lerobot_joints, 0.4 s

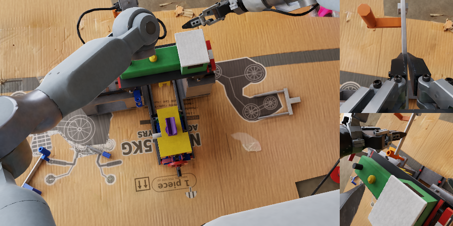R joints 30 52 -105 70 117 -20 -34, 576 -98 314, 17 72 -67, 51 -64 -57, 100. L joints 2 -71 58 -66 -114 19 -53, 656 45 208, 51 -1 -86, 4 -100 3, 6. Camera 110 65 1206, 26 -6 -96, -22 -98 0
{"right_j1.pos": 30.4, "right_j2.pos": 52.2, "right_j3.pos": -105.3, "right_j4.pos": 70.5, "right_j5.pos": 117.4, "right_j6.pos": -20.2, "right_j7.pos": -33.9, "right_grip.pos": 99, "left_j1.pos": 1.8, "left_j2.pos": -71.5, "left_j3.pos": 57.5, "left_j4.pos": -65.5, "left_j5.pos": -113.7, "left_j6.pos": 18.9, "left_j7.pos": -52.7, "left_grip.pos": 6}

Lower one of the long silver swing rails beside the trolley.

{"right_j1.pos": 30.4, "right_j2.pos": 52.2, "right_j3.pos": -105.3, "right_j4.pos": 70.5, "right_j5.pos": 117.4, "right_j6.pos": -20.2, "right_j7.pos": -33.9, "right_grip.pos": 100, "left_j1.pos": 2.6, "left_j2.pos": -72.3, "left_j3.pos": 58.2, "left_j4.pos": -63.6, "left_j5.pos": -112.8, "left_j6.pos": 18.5, "left_j7.pos": -51.4, "left_grip.pos": 0}
